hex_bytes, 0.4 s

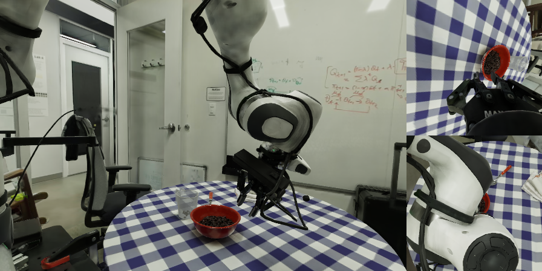R 131 260 590, -32 90 29, -66 -44 62, 41. Camera 374, 0 9 100, 100 -2 0

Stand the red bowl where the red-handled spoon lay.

8457B18AF7E37F88408AF
